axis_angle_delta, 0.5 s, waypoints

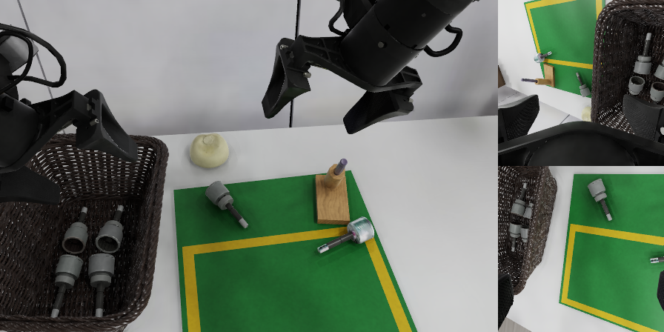R 401 -133 254, 21 46 -86, 16 -89 -43, 100. L 375 103 227, 19 -56 -81, 9 83 -55, 100. Camera 5 -9 583, 70 -10 -71, -14 -99 0

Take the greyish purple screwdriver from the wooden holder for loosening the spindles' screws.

right position: 0.4 -2.4 -3.7; rotation: -0.72 0.01 -0.69 14.0; gripper: 8.1
left position: 5.1 -0.9 -2.5; rotation: 0.54 0.27 0.80 16.2; gripper: 8.4
